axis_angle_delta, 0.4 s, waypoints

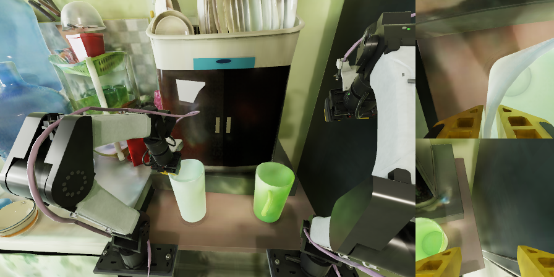R 200 -312 351, 65 -27 -71, -19 -96 20, 47. L 242 175 114, 29 -11 -95, -16 -99 6, 9. Camera -259 1 559, 85 8 -52, 7 -100 -3

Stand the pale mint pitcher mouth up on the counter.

right position: 0.0 0.0 0.0; gripper: 4.8
left position: -2.4 8.8 8.0; rotation: -0.16 -0.13 0.98 23.8; gripper: 0.0
